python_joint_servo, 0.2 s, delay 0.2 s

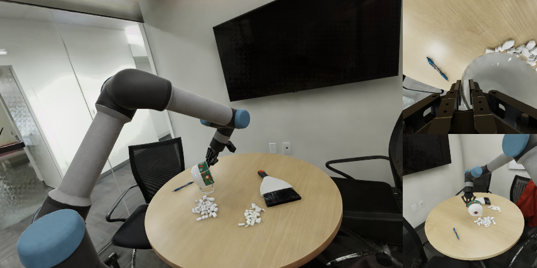R joints -199 -47 76 -90 -65 20, 654 26 148, -28 54 -79, -75 -64 -17, 12. Camera -92 -518 559, 79 56 -25, 52 -83 -23
arm.servo_j([-3.473, -0.822, 1.333, -1.575, -1.136, 0.354])
arm.gripper.move(0.012)

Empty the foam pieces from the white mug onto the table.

arm.servo_j([-3.341, -0.919, 1.491, -2.160, -1.407, 0.563])
arm.gripper.move(0.000)
